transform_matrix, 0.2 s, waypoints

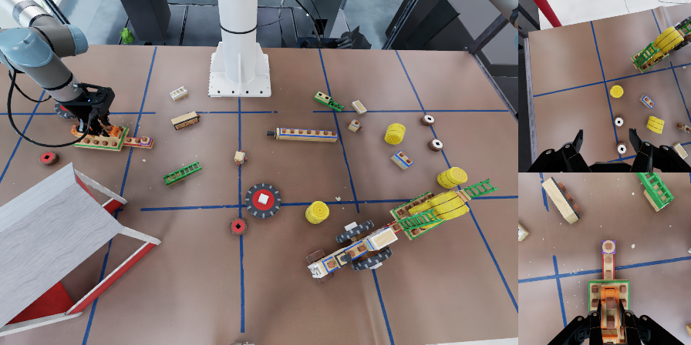R 332 -458 72, 0 1 -100, 99 -15 0, 32. L 462 818 257, 11 1 -99, -21 -98 -3, 87. Camera 803 5 700, -42 7 -90, 6 100 5
right matrix: 0.147 0.989 -0.002 0.332 0.989 -0.147 0.005 -0.458 0.005 -0.003 -1.000 0.072; gripper: 0.032
left matrix: 0.971 -0.213 0.105 0.462 -0.215 -0.977 0.008 0.818 0.101 -0.030 -0.994 0.257; gripper: 0.087

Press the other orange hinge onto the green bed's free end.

right matrix: 0.146 0.989 -0.002 0.333 0.989 -0.146 0.006 -0.456 0.006 -0.003 -1.000 0.072; gripper: 0.022
